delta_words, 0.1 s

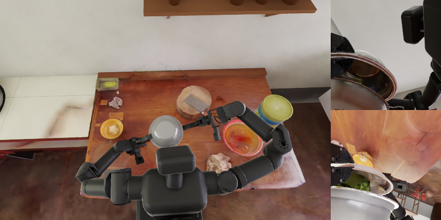R 118 1073 456, -82 57 -7, -51 -78 -37, 7. L -71 1051 393, 61 -80 2, 75 58 32, 11. Camera 1472, 1 88 48, 100 -1 0

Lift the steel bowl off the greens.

R left 3 up 6 away 4 tipaway 6 ccw 2 tipleft 2 close 7 L up 2 near 2 tipaway 6 ccw 2 tipleft 1 close 11
